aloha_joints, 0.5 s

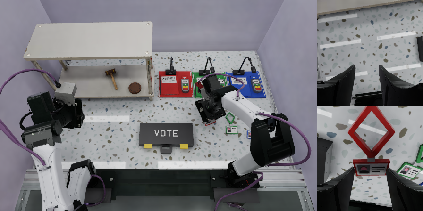R joints 20 87 57 -46 1 -1, 258 -221 67, 22 6 -97, 33 -94 2, 53. L joints 17 43 61 -62 18 17, 193 322 244, 74 -9 -67, -13 -99 0, 43. Camera -176 -5 964, 49 2 -87, 0 -100 -2
[0.304, 0.752, 1.063, -1.091, 0.315, 0.302, 0.49, 0.345, 1.521, 0.991, -0.802, 0.022, -0.010, 0.61]

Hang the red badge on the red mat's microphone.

[0.304, 0.752, 1.063, -1.091, 0.315, 0.302, 0.49, 0.502, 1.418, 0.901, -0.366, 0.220, 0.134, 0.15]
